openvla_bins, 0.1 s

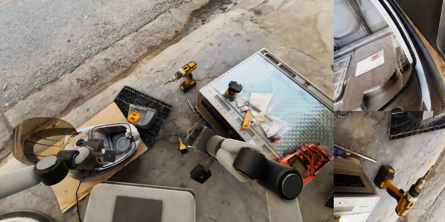R 113 91 516, -23 -5 97, -84 -50 -22, 89. L -291 202 667, 8 41 91, -7 91 -41, 89. Camera 935, -9 -39 -92

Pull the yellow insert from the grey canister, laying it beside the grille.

120 125 133 125 122 131 253 128 128 128 128 128 128 253
